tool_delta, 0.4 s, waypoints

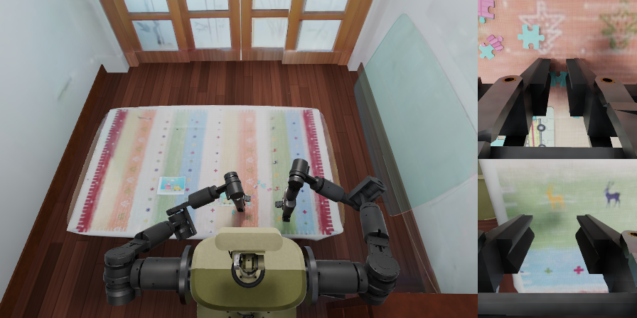R 196 1243 441, 0 100 0, 7 0 100, 40. L -8 1314 503, 13 99 0, -5 0 -100, 14. Camera 1331, -2 86 52, 100 2 0

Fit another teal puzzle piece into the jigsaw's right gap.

R500500500500500500502 L500500493500500500498
